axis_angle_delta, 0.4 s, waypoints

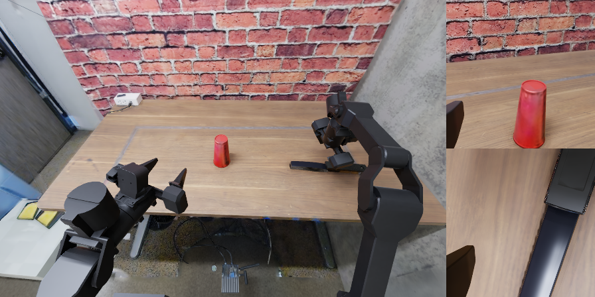R 502 -357 116, 28 -25 -93, -95 -20 -24, 73. L 299 162 266, 92 -38 -11, -38 -93 4, 86. Camera 17 12 637, 69 3 -73, 3 -100 -1

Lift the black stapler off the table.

right position: -3.0 -5.5 -1.4; rotation: 0.19 0.15 -0.97 17.1; gripper: 7.3
left position: 0.0 0.0 0.0; rotation: 0.97 -0.25 0.00 0.3; gripper: 8.6
